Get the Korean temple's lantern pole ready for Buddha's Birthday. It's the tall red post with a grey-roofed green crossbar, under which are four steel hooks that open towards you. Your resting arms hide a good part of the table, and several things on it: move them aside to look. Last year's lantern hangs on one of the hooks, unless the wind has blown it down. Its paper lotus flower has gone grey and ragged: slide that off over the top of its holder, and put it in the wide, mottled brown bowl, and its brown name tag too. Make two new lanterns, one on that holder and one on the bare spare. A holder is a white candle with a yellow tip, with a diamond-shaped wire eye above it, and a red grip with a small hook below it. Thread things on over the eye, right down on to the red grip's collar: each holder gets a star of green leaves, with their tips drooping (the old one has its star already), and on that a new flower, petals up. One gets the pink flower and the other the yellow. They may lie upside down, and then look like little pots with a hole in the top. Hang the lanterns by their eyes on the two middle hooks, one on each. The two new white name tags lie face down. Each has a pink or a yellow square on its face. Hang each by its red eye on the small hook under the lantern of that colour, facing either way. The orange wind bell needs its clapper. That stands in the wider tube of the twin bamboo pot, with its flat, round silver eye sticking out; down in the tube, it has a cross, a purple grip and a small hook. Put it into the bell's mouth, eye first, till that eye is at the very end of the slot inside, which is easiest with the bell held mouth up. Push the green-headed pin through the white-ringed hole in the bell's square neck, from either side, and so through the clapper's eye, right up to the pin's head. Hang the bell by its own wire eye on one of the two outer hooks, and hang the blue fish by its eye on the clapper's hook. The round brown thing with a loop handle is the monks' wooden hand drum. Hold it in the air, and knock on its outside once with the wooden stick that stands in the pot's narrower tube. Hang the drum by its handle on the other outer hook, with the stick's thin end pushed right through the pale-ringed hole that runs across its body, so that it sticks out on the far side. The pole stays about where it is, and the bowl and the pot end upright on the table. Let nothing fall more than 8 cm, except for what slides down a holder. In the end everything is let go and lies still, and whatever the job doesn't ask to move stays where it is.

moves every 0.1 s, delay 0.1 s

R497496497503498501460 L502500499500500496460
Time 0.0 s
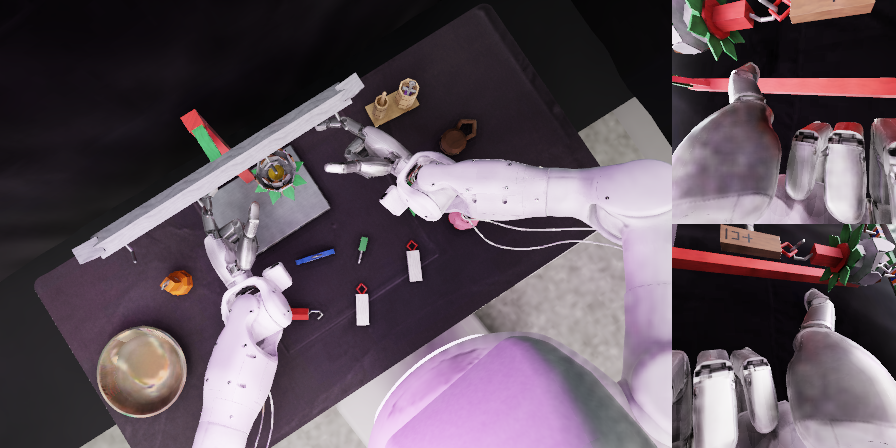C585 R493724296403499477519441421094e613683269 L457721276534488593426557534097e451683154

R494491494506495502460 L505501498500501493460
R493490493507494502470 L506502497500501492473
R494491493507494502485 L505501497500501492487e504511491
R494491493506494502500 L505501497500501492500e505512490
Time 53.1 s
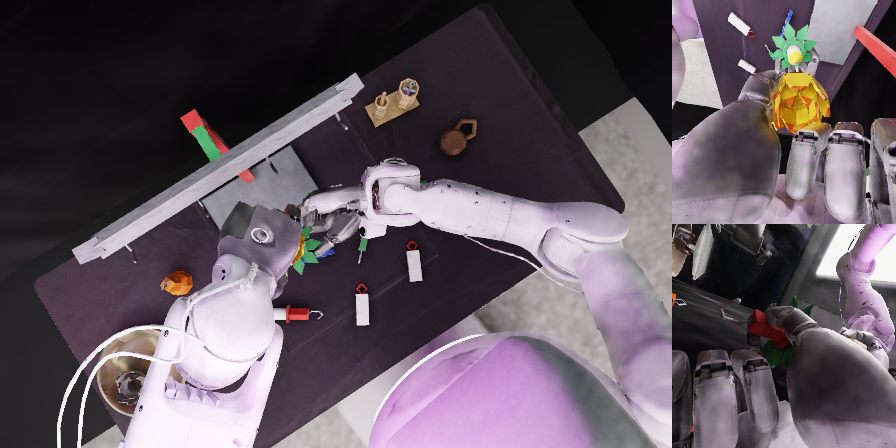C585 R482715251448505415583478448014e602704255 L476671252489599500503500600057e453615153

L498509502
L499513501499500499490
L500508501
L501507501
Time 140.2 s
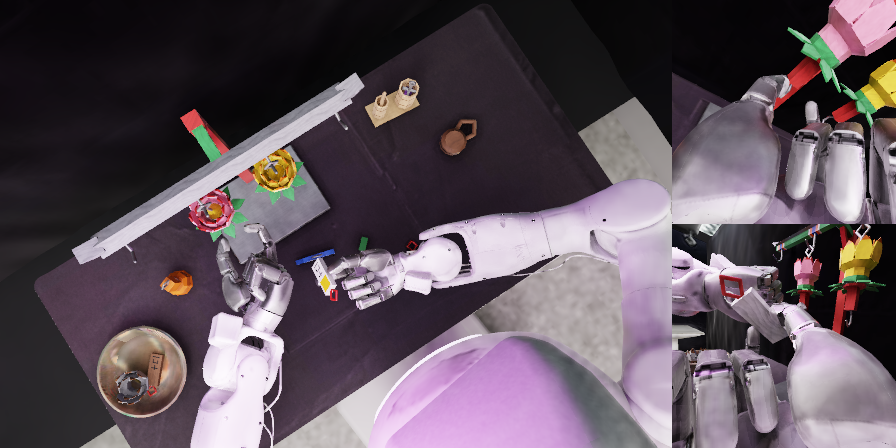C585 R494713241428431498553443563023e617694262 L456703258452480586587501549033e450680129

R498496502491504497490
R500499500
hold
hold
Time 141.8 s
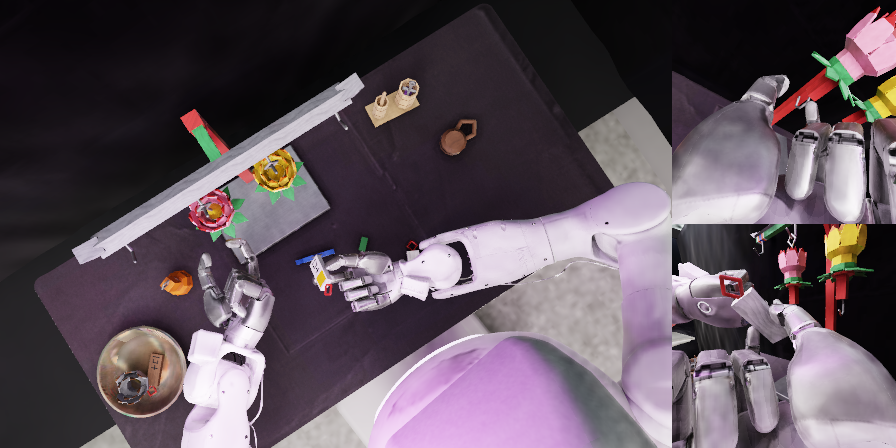C585 R491712245427433510556448564023e616697259 L448703252452480586587501549033e452680122

R476496539478519498490e485522486
R478502544474521497490e484524481
R483510544471521496490e483525478
R489518538469519495490e484523477
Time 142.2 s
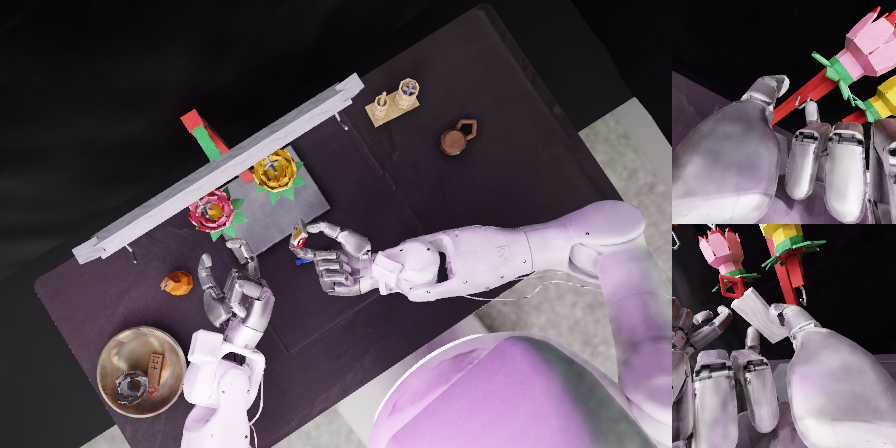C585 R482713264434449556574469560022e610705253 L448703252452480586587501549033e452680122

R495522529471515495490e487520477
R498520519477511496490e491515481
R500513510486506498490e494509489
R500505503495502500490e498503496
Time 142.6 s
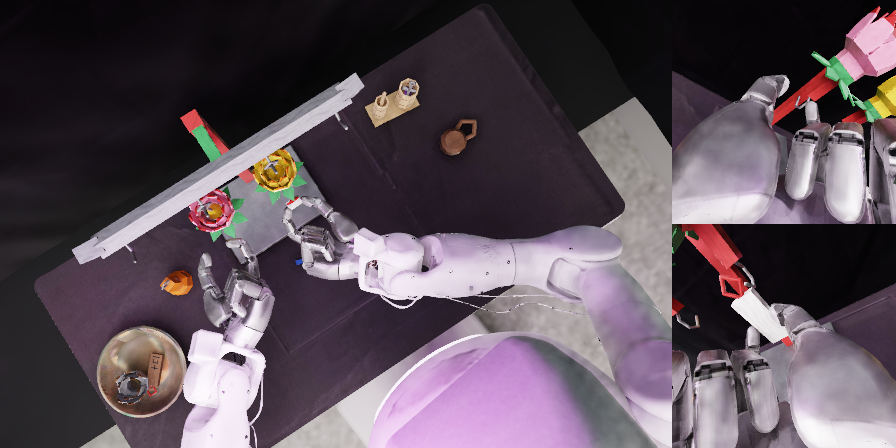C585 R481721273444476579583485554022e606712245 L448703252452480586587501549033e452680122

hold
hold
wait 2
R498500503
R496501506
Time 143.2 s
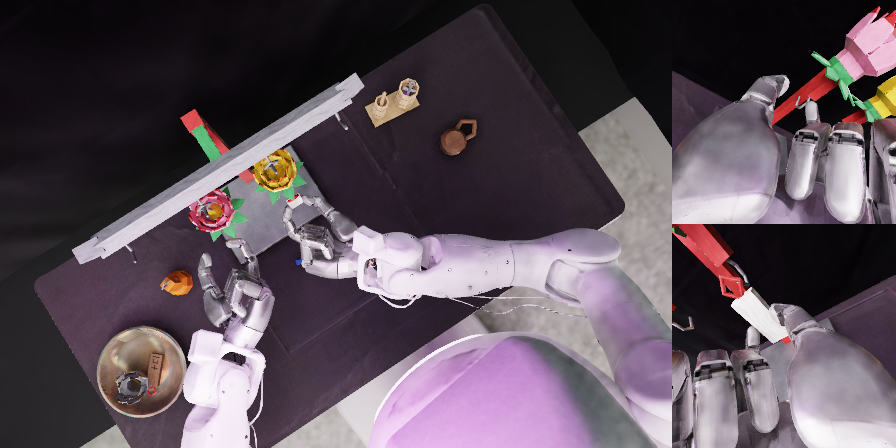C585 R481721274444477580583485553022e605713245 L448703252452480586587501549033e452680122

R496501505
R496501504
R496501505
R497501505
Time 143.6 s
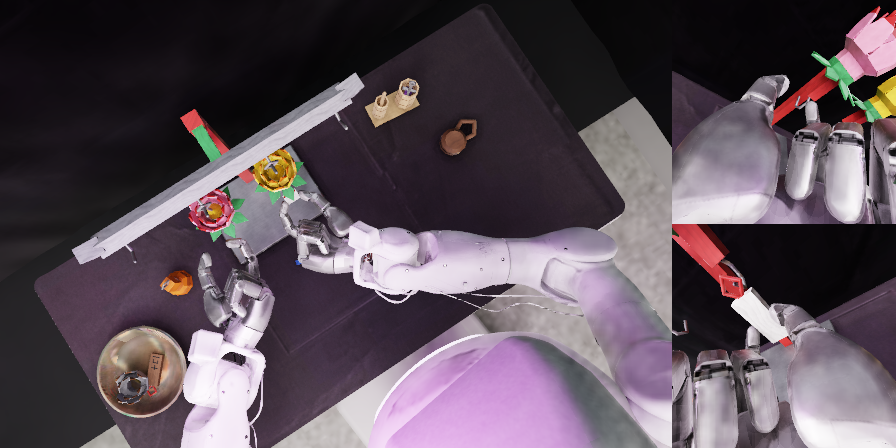C585 R479722276444477580583485553022e603712245 L448703252452480586587501549033e452680122

R498501502
R498501502
R498502503
R498502503
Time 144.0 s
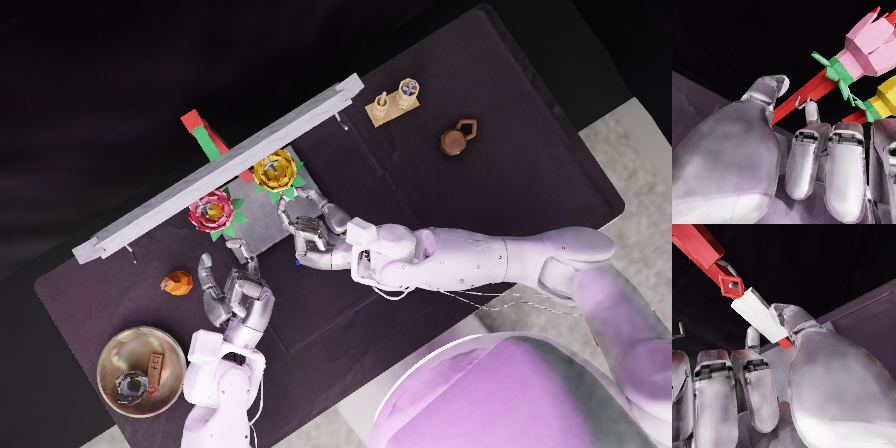C585 R478722277444477580583485553022e602712245 L448703252452480586587501549033e452680122

R498501503
R499501502
R499501501
R498502502
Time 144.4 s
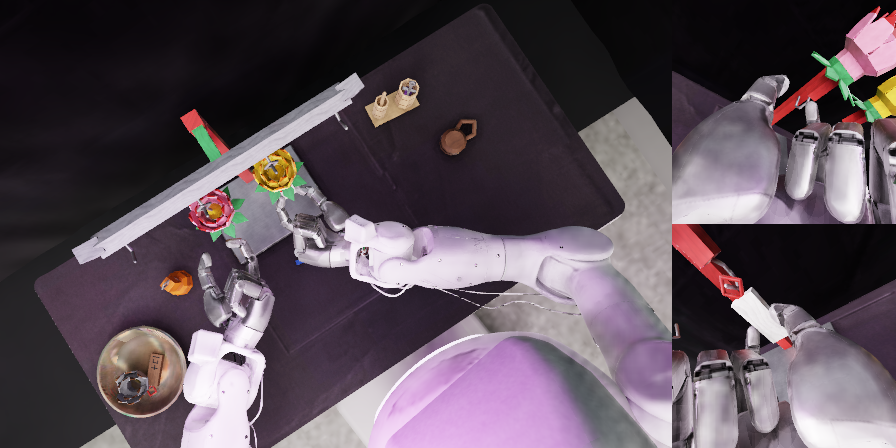C585 R477723278444477580583485553022e602712246 L448703252452480586587501549033e452680122

R498502502
R498502502
R498502502
R499501502
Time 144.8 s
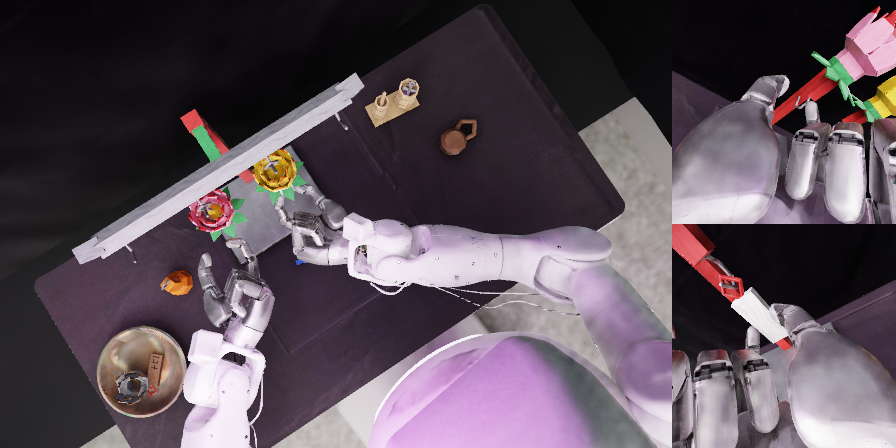C585 R477724280444477580583485553022e601712246 L448703252452480586587501549033e452680122

R499502501
R499503501
R499502501
R499502502
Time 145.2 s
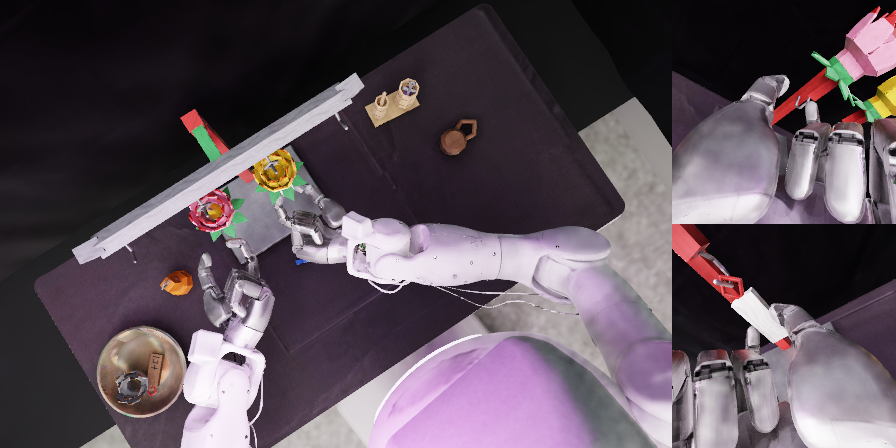C585 R476725280444477580583485554022e600712246 L448703252452480586587501549033e452680122

R499502501
hold
hold
hold
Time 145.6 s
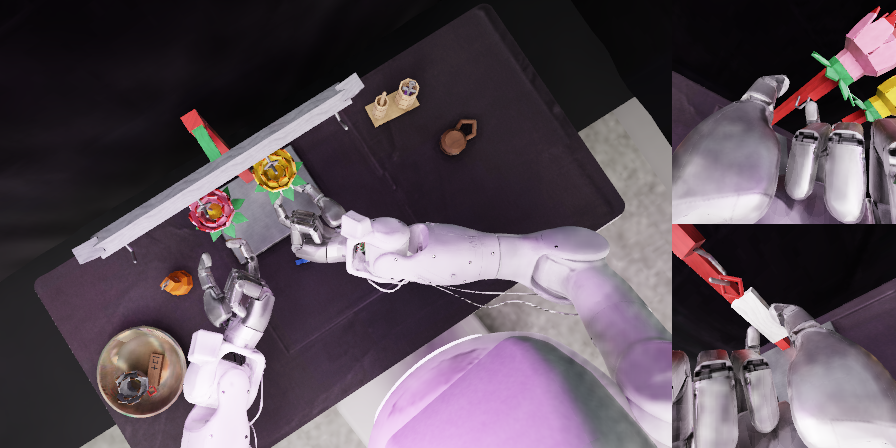C585 R476725280444477580583485554022e600712245 L448703252452480586587501549033e452680122

hold
R500499500500500500523
R500500500500500500523
R500500500500500500513
hold
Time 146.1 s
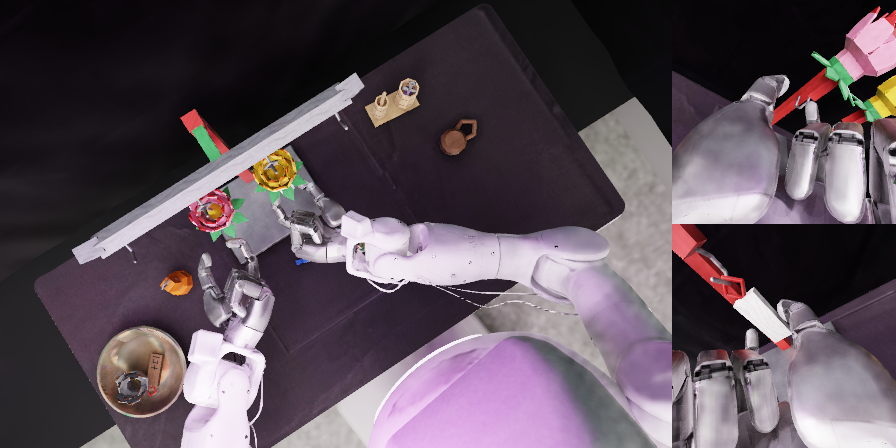C585 R476725280444477580583485554039e600712245 L448703252452480586587501549033e452680122

hold
hold
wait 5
R504494492
R509488484
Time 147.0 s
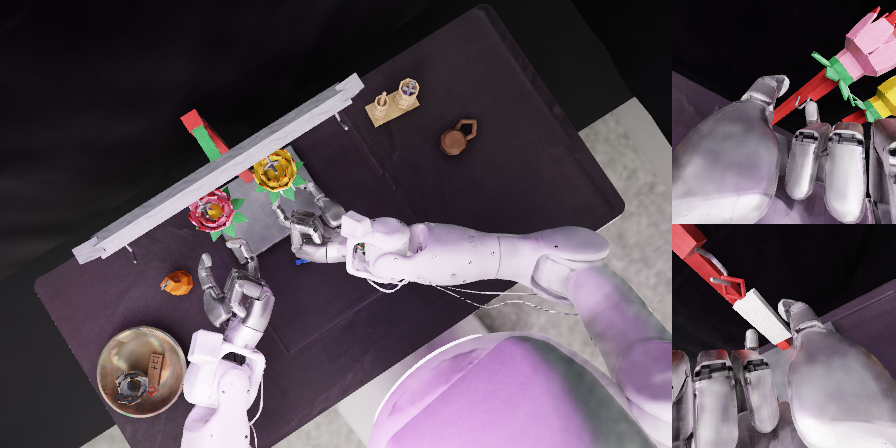C585 R477724279444477580583485554040e601712245 L448703252452480586587501549033e452680122

R509489484501500499500
R507491486503499499500
R506495491509496500500
R505499495515495500500
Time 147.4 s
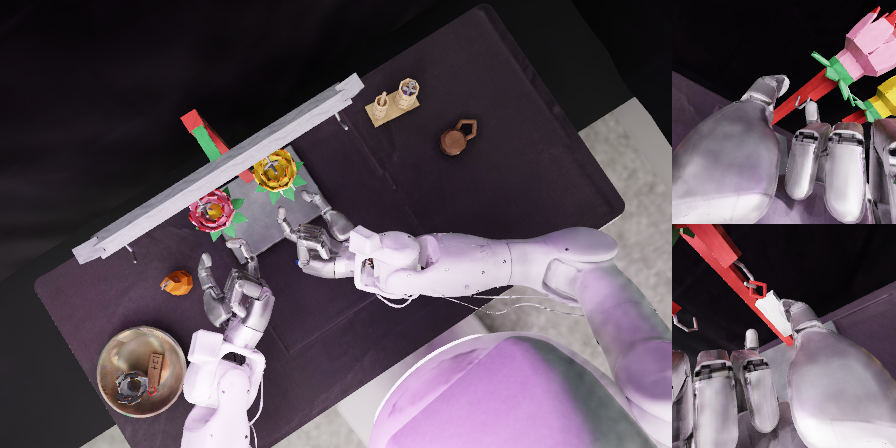C585 R480720273442472576581481555040e605712246 L448703252452480586587501549033e452680122

R504500498517494500500
R503501499517493499500
R503501499517494500500
R503501499516494501500
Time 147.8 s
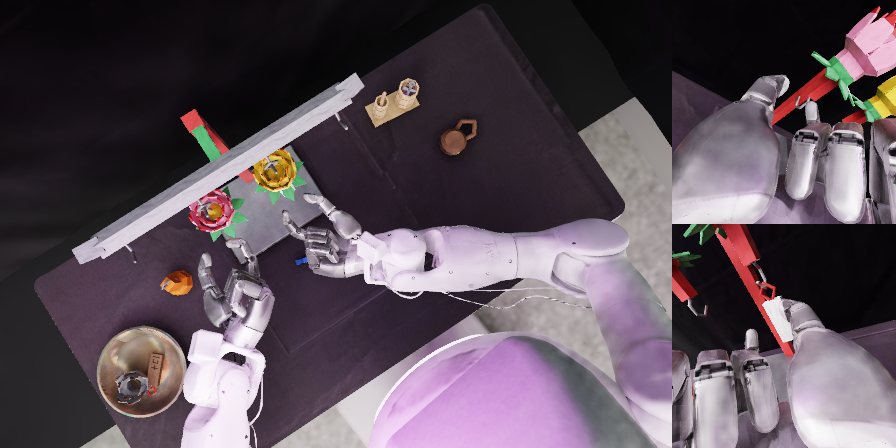C585 R481720271435453560576466555040e608709249 L448703252452480586587501549033e452680122

R503502499515493500500
R503502499516493500500
R504501499516493501500
R504501499515493501500
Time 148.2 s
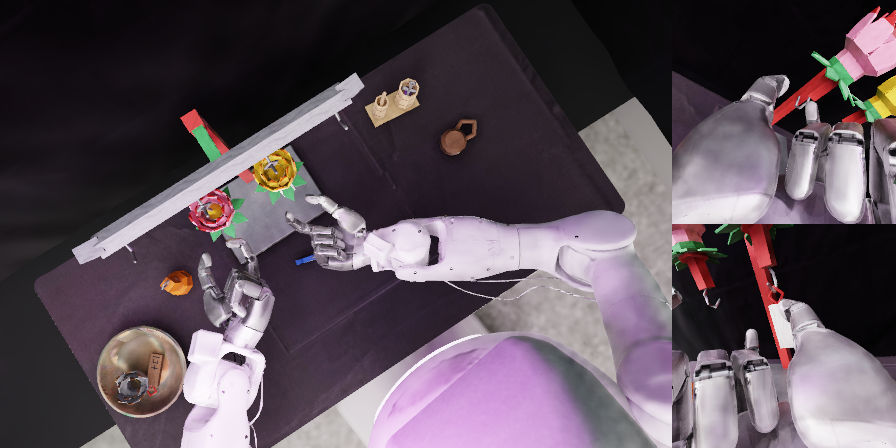C585 R483720271431440540571454554040e609706252 L448703252452480586587501549033e452680122

R503502499515493501500
R503502499516492501500
R504501499516492501500
R504501499515492502500
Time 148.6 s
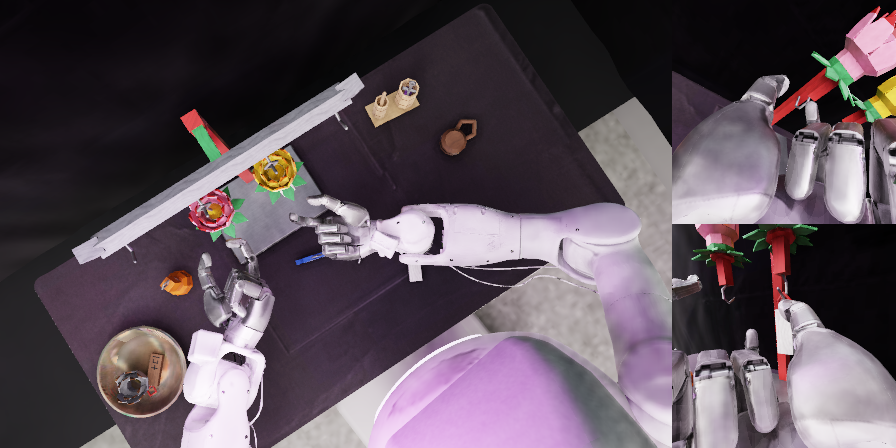C585 R484720270428432515565442549040e609703255 L448703252452480586587501549033e452680122

R504502498515492502500
R504502498515492501500
R505502498515492502500
R505502498515492502500
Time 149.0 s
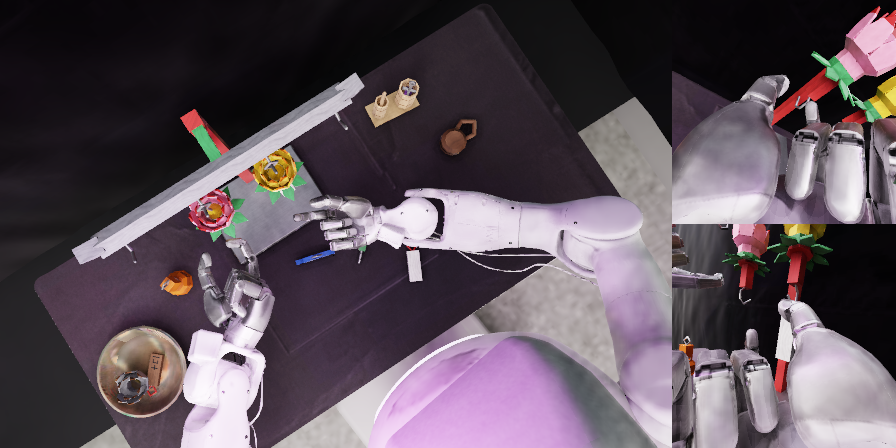C585 R486721269430429490562434542040e608701258 L448703252452480586587501549033e452680122

R504502498515491502500
R505502498515491502500
R505502497515491502500
R505503498515491502500
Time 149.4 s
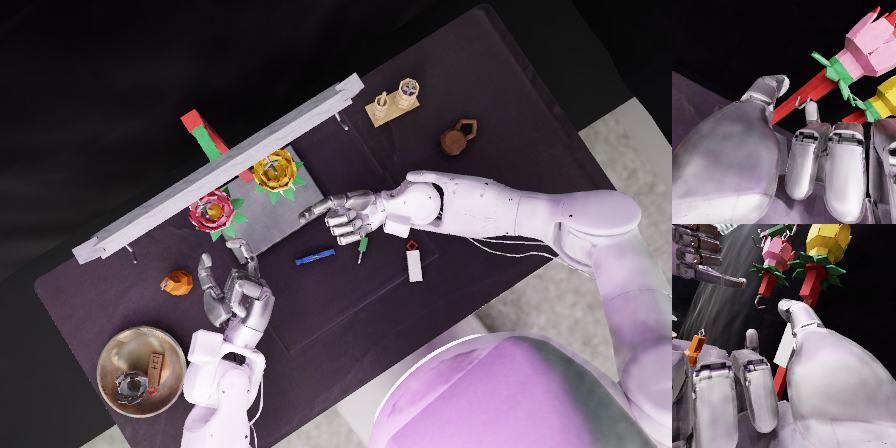C585 R488722268436432464559426534040e605699260 L448703252452480586587501549033e452680122

R505503498514491502500
R505502497514491502500
R506502497515491502500
R506503497515492502500
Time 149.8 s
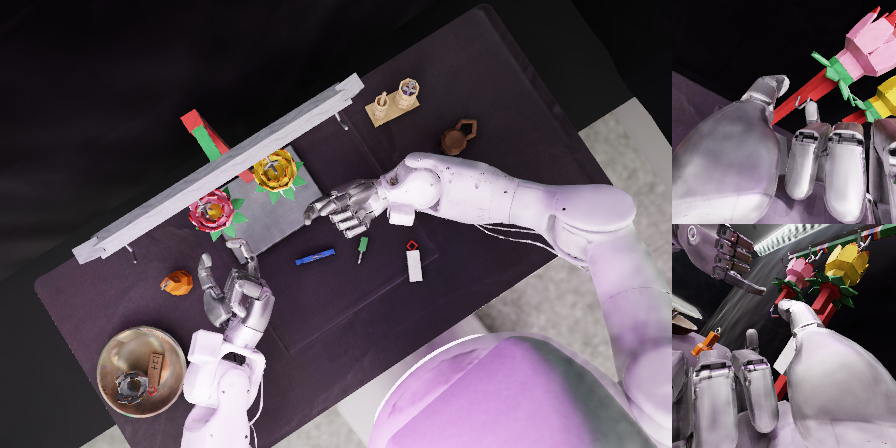C585 R491723266445441441557422525040e602696262 L448703252452480586587501549033e452680122

R506503497514492503500
R506503497514491503500
R506504497515491502500
R507503497515491502500
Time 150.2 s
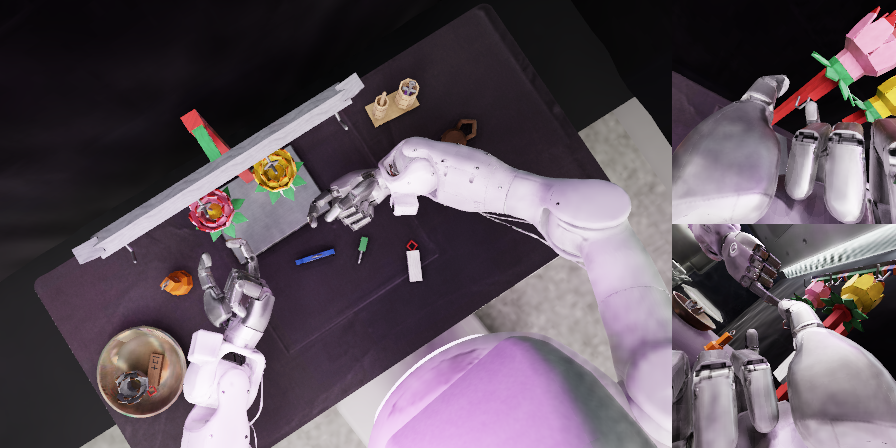C585 R494725265456455422557419514040e598694263 L448703252452480586587501549033e452680122

R507503497514491503500
R507504497514491503500
R507504497515491502500
R507503497515492503500
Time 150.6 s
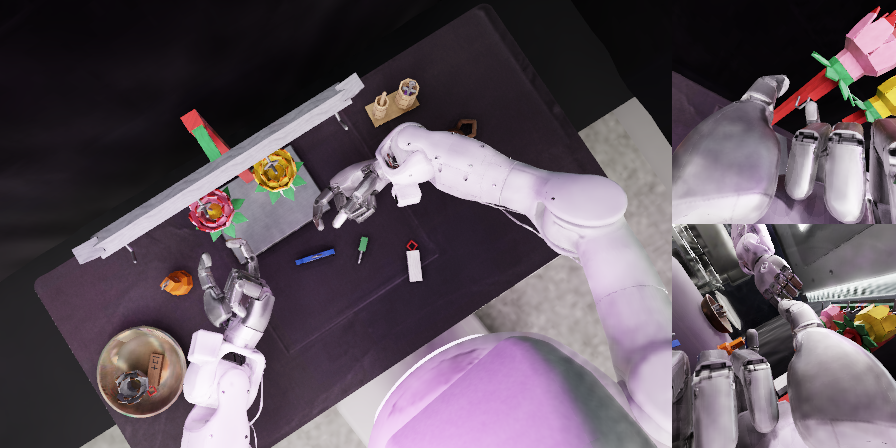C585 R497727263469473409559420504040e596691265 L448703252452480586587501549033e452680122

R508504497514492503500
R508504497514491503500
R508504497515491503500
R508504496515492503500
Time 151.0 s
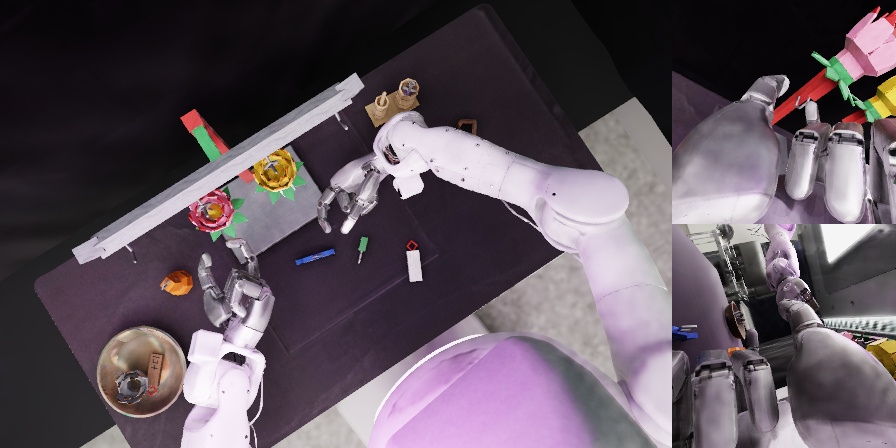C585 R501729262483494402563423494040e595688267 L448703252452480586587501549033e452680122

R509505496514492503500e501486508
R509505497514492503500e501484509
R509504497515492503500
R509505497515492503500
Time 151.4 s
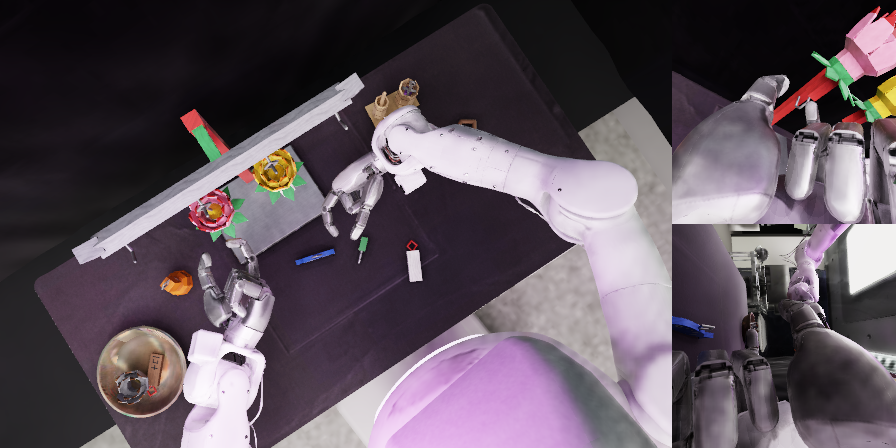C585 R505732260496516401568428485040e596683269 L448703252452480586587501549033e452680122

R510505497515492503500
R510505496515492503500
R510506497515492503500
R510506497515492504500e507485506
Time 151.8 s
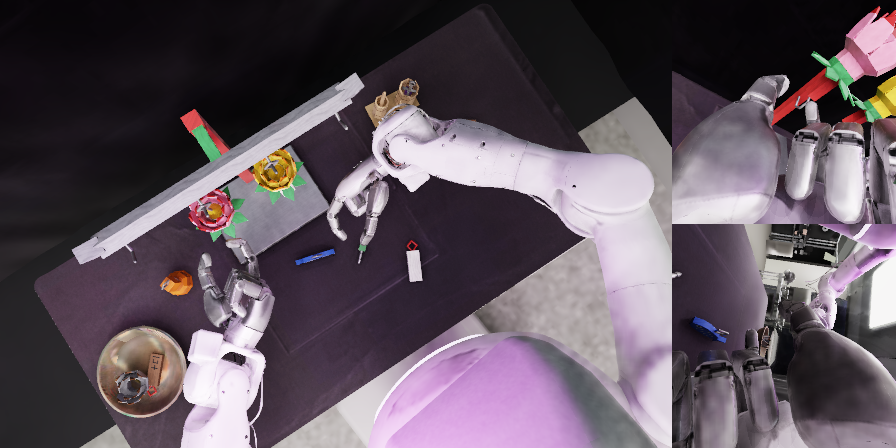C585 R509734258507539408574436479040e599679271 L448703252452480586587501549033e452680122

R510506496515492504500e508484506
R510505496515492503500
R511506496515493504500
R511506497515493504500
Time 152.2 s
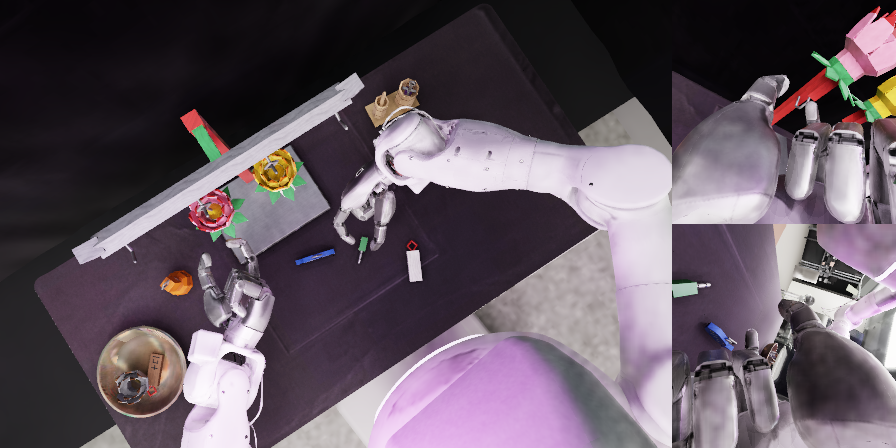C585 R514737256514560421580446474040e603674273 L448703252452480586587501549033e452680122

R511506497515493503500
R511506496515492504500
R507504498508496502500
R506504499508496502500
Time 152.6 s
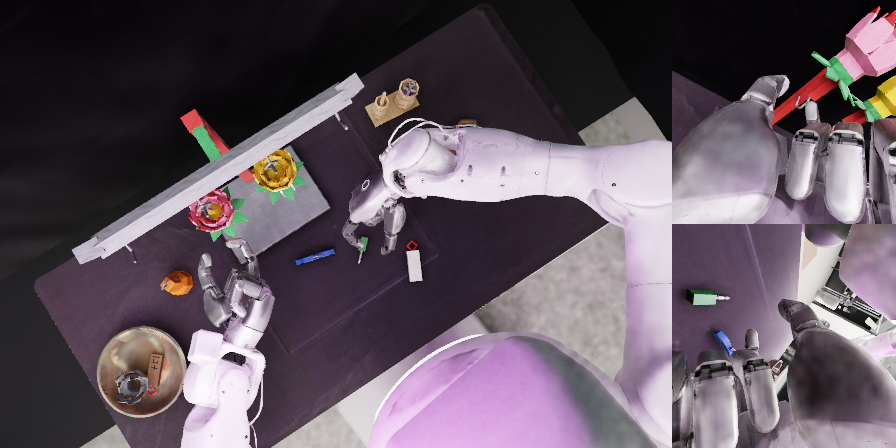C585 R518740255519576437586456473040e608671274 L448703252452480586587501549033e452680122

R509506497513493504500
R506503498508496502500
R507503498508496502500
R510506496513494504500
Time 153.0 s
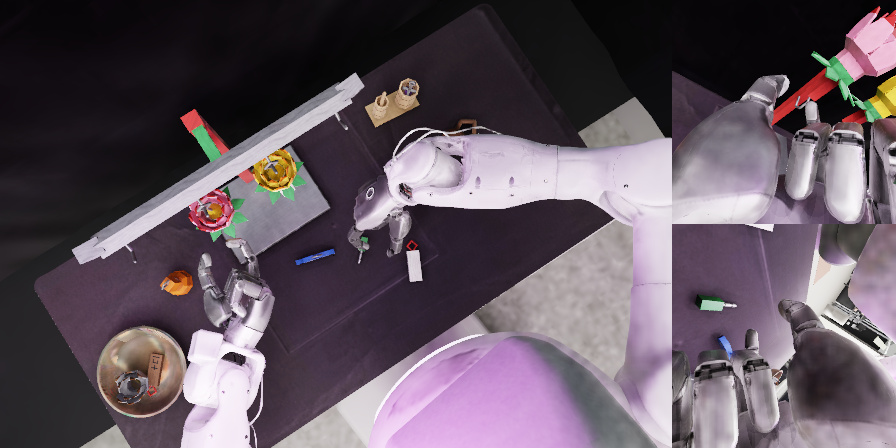C585 R521742253520584450589463474040e611670274 L448703252452480586587501549033e452680122

R507504498508496503500
R507504498508496502500
R510506496513493503500
R507503498509496503500
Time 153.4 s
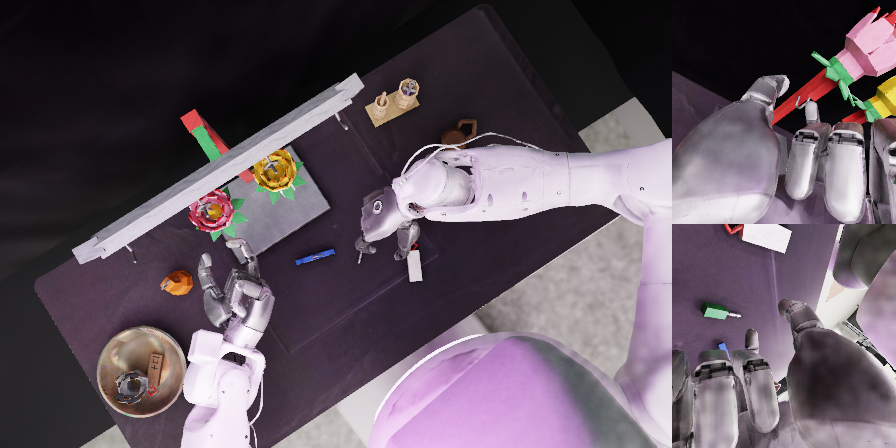C585 R525744252519592466593472477040e615668273 L448703252452480586587501549033e452680122

R506503498508496503500
R510506497513493503500
R507504498509496502500
R507504497508496503500
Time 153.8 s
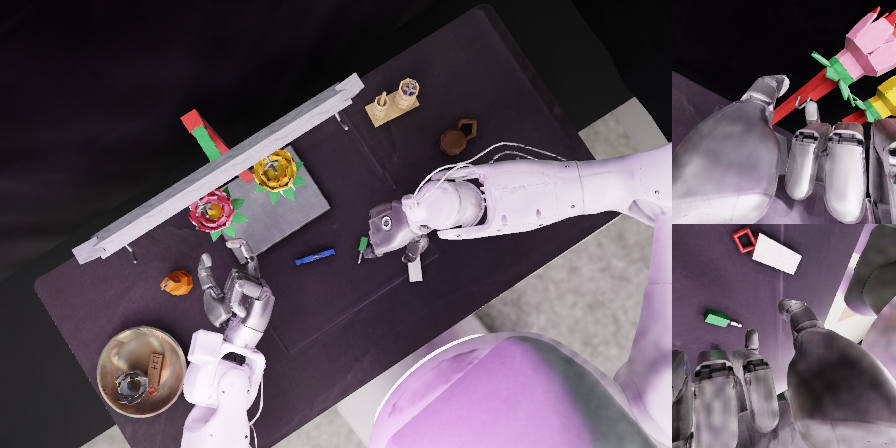C585 R528745251517597480596479480040e619667273 L448703252452480586587501549033e452680122

R510505496512493504500
R507503498508495502500
R506504498507496502500
R508505497510494503500
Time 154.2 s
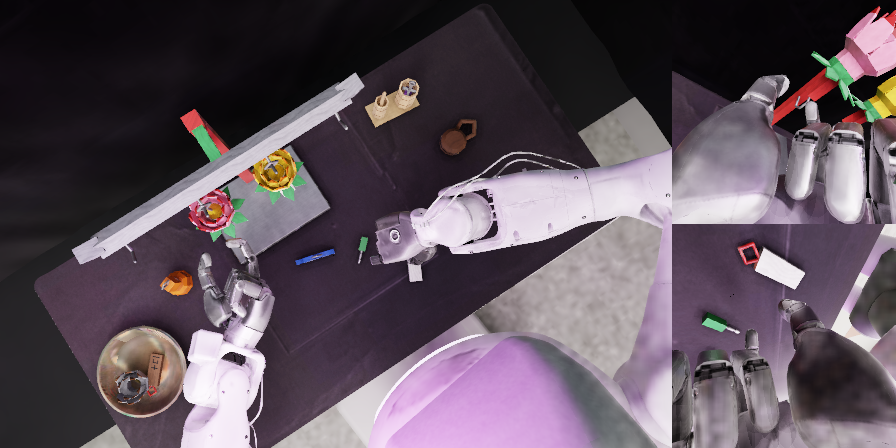C585 R532747250514599496598486486040e622666272 L448703252452480586587501549033e452680122

R508504497509495503500
R507503498508496503500
R507504498508495503500
R506504497507495502500
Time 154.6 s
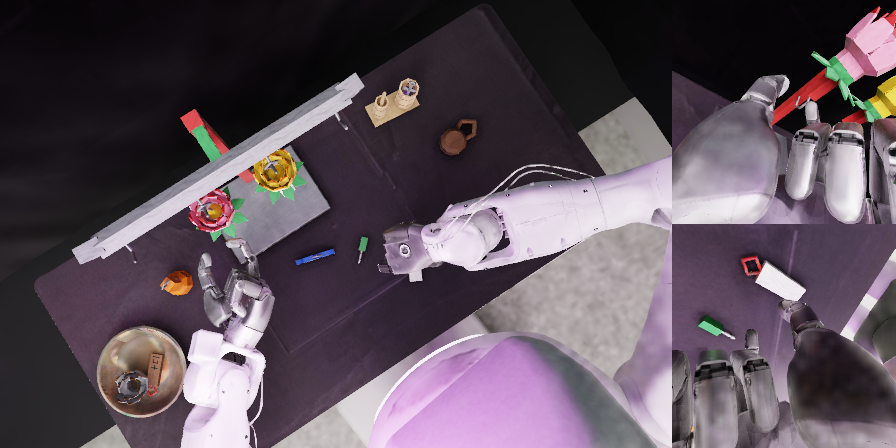C585 R535749249509599511599492492040e625666271 L448703252452480586587501549033e452680122

R505503498506496502500
R505502499506497502500
R505502498505497501500
R505503498505497501500e498492502
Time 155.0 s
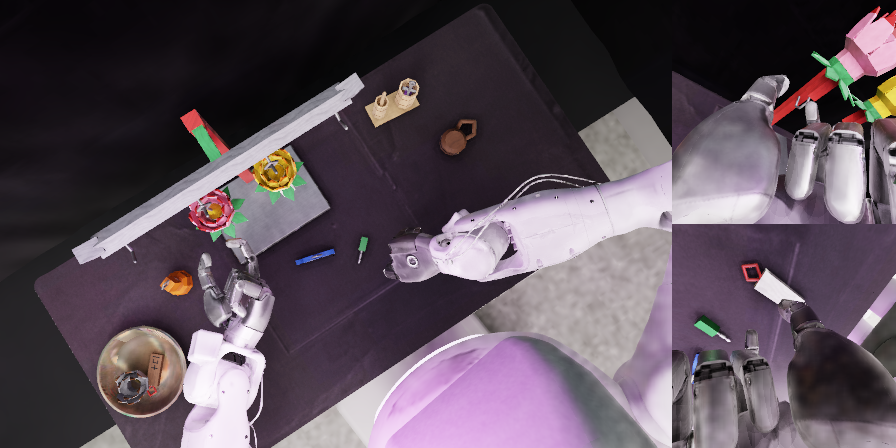C585 R537750248506598520600495497040e626665271 L448703252452480586587501549033e452680122

R504502499505497501500e497490503
R502501499504497502500
R503501499503498502500
R503501499502499501500
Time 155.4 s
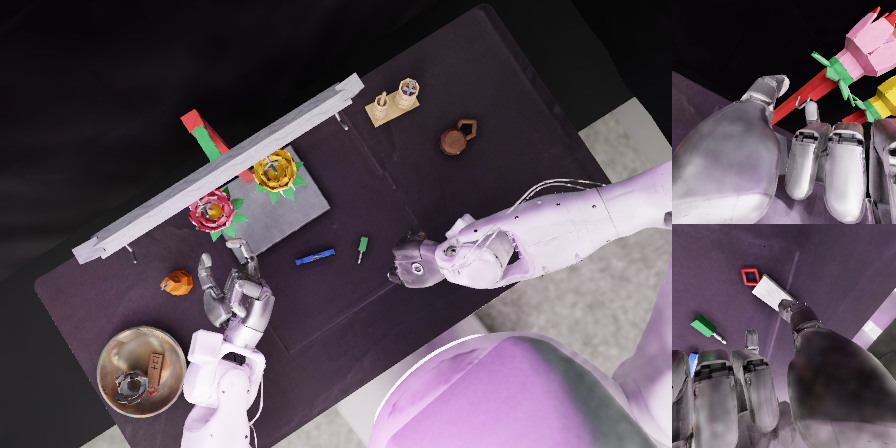C585 R539751247502596526600497501040e625663271 L448703252452480586587501549033e452680122

R502502499503498500500e493491504
R502502499503498500500e491488505
R502500499503498501500
R503501499503498501500
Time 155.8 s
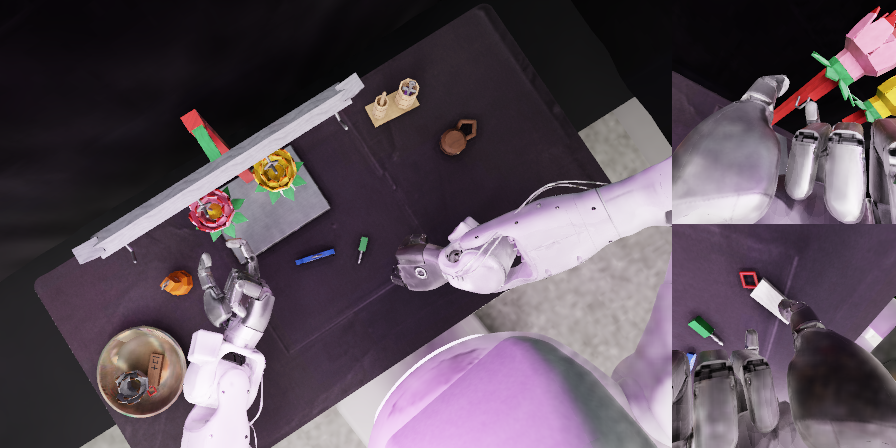C585 R540752247501595531600498504040e624660272 L448703252452480586587501549033e452680122

R503502499503498501500
R503502499503498501500e491488504
R503502499503498501500e487484505
R502500499504497501500
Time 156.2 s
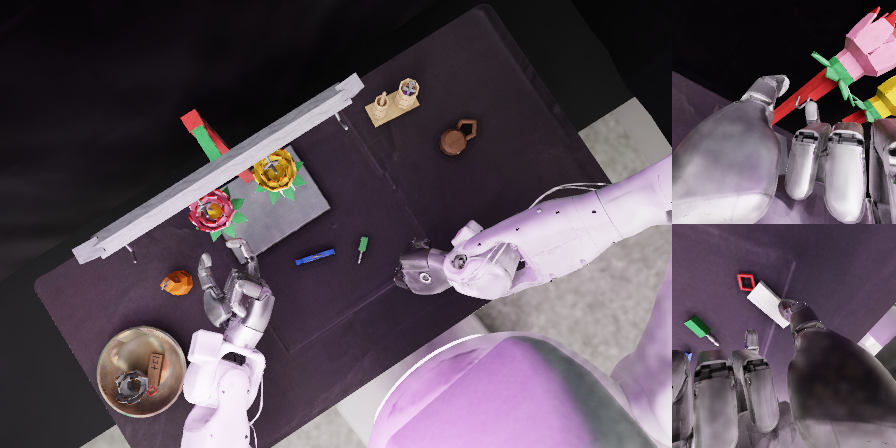C585 R541752246498593536600499508040e622658273 L448703252452480586587501549033e452680122

R502501499503498501500
hold
Re494493502
Re493493502
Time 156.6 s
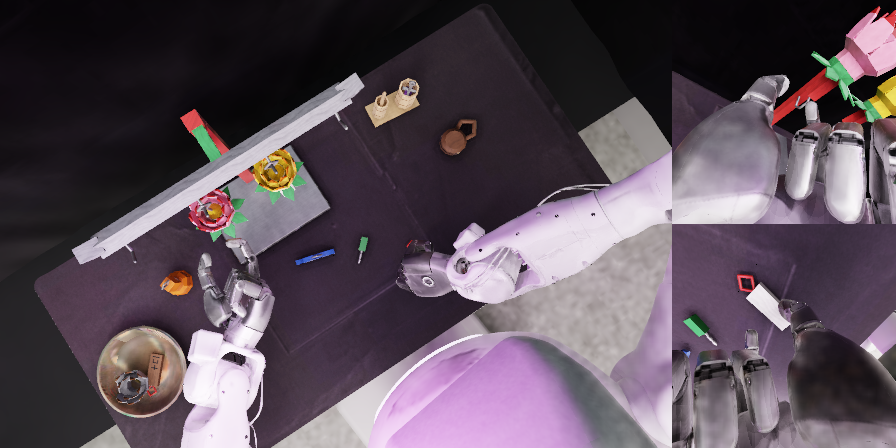C585 R542753246497593537600500509040e621657273 L448703252452480586587501549033e452680122

hold
hold
hold
R500503499
R500507499
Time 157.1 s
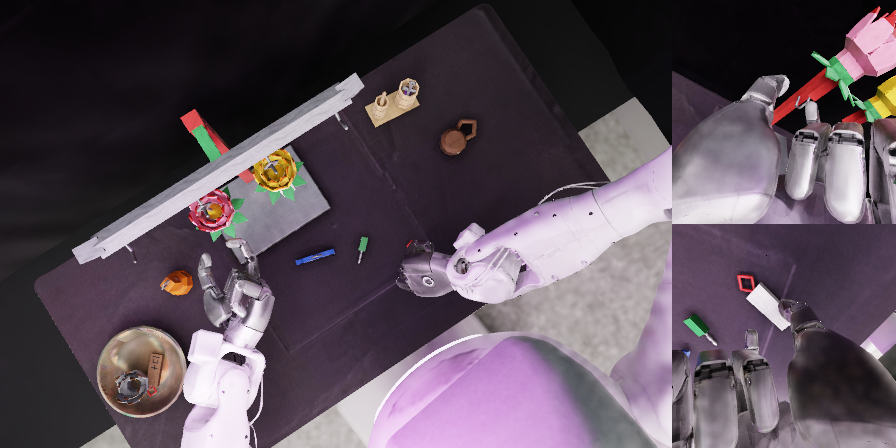C585 R541753246497593537600500509040e618655274 L448703252452480586587501549034e452680122

R500508499e484494504
R500507498e480491504
R499504499
R500504500
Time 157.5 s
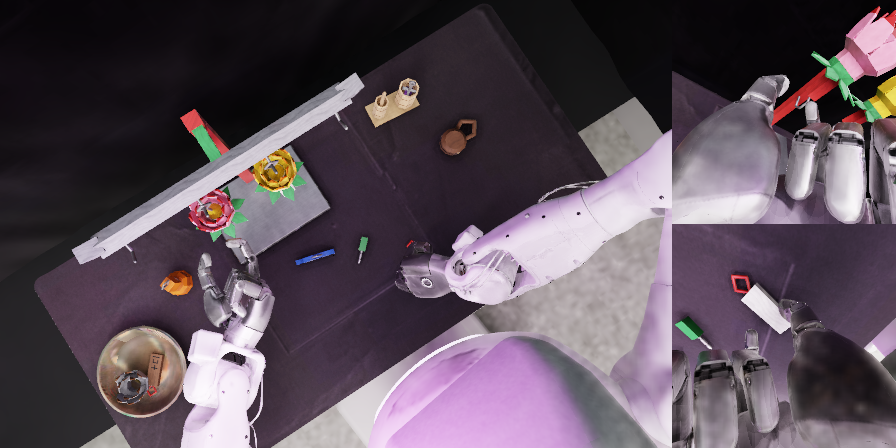C585 R541756245497593537600500509040e613654275 L448703252452480586587501549034e452680122

R500505500
R500505499e486495502
R500504499e484493502
R500503500
